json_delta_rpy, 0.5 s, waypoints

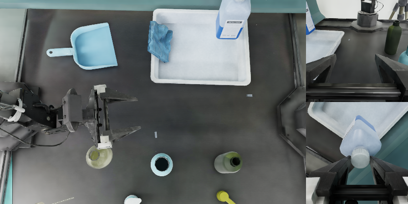R 269 -193 245, -5 -5 -100, 80 59 -7, 30. L -15 59 150, 14 -99 -7, -99 -14 -1, 65. Camera -160 5 803, 26 1 -97, 2 -100 -1

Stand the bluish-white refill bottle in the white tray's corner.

{"right": {"position": {"x": 14.3, "y": -12.3, "z": 11.2}, "rotation": {"roll": 1.6, "pitch": -1.8, "yaw": -0.3}, "grip": 0.23}, "left": {"position": {"x": 0.0, "y": 0.0, "z": 0.2}, "rotation": {"roll": -0.1, "pitch": 0.0, "yaw": 0.1}}}
